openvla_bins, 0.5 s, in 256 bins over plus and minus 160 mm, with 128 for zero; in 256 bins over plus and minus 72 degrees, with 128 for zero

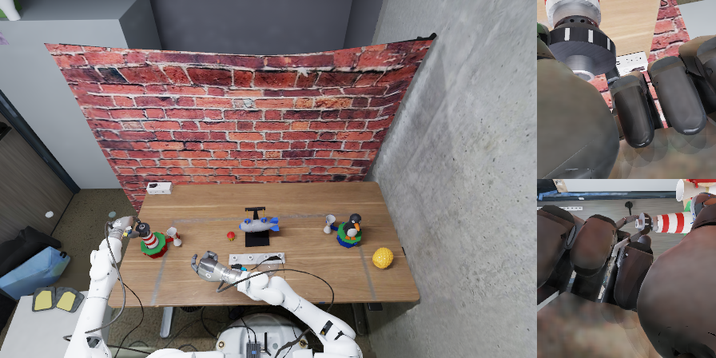R -269 325 1140, -29 -50 82, 86 23 45, 49, tips -71 -134 230, -66 -195 230, -30 -140 134, -6 -137 140, 10 -146 127. L -602 244 1282, 12 51 85, -62 -64 46, 58, tips -66 138 220, -68 212 220, -28 154 120, -7 157 116, 12 162 110. Camera 1339, -1 -65 -76

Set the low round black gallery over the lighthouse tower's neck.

128 128 128 128 128 128 136 128 128 128 128 128 128 128 128 128 128 128 128 128 128 128 127 132 132 128 126 130 37 128 128 128 128 128 128 128 128 128 128 128 128 128 128 128
